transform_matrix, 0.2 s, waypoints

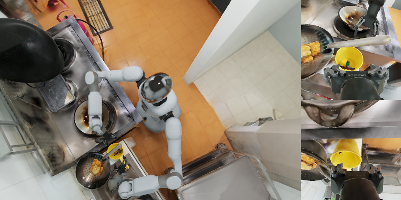R 482 65 315, 3 63 -77, -100 4 -1, 76. L 505 208 354, -2 -65 -76, -96 -19 19, 101. Camera 146 160 1754, -11 -16 -98, -82 57 0
right matrix: -0.020 -0.999 0.033 0.482 -0.772 0.037 0.634 0.065 -0.635 -0.013 -0.772 0.315; gripper: 0.076
left matrix: 0.265 -0.964 -0.023 0.505 -0.740 -0.188 -0.646 0.208 0.619 0.188 -0.763 0.354; gripper: 0.101

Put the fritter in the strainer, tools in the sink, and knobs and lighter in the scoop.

right matrix: -0.010 -0.999 0.036 0.473 -0.768 0.031 0.640 0.054 -0.641 -0.021 -0.768 0.327; gripper: 0.102
left matrix: 0.266 -0.964 -0.021 0.505 -0.739 -0.190 -0.646 0.208 0.619 0.187 -0.763 0.354
